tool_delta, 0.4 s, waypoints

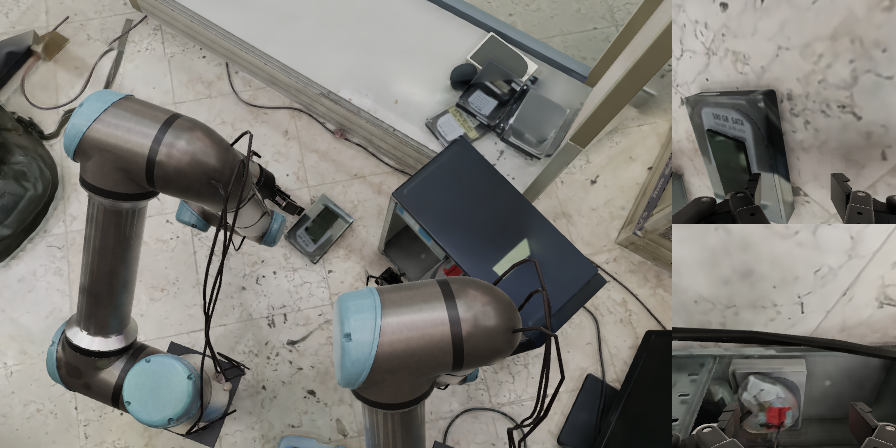R 179 1319 251, 44 82 37, -64 0 77, 87. L -106 1388 481, 53 85 -8, -58 43 69, 59. Camera 1436, 0 96 30, 100 0 0

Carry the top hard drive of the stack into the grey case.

R551579511496523550501 L500500501500500500501
